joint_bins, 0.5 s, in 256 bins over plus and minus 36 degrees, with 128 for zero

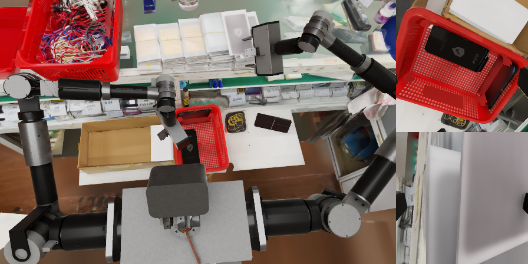R joints 17 47 13 -101 89 77 -41, 552 -238 452, 53 33 -78, 80 10 58, 81. L joints -32 91 14 -97 63 -75 -28, 322 37 291, 7 1 -100, 88 47 7, 82. Camera -33 -34 1250, 36 -2 -93, -7 -100 -1

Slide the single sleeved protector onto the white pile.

128 132 128 129 127 128 131 254 128 128 128 128 128 128 128 255
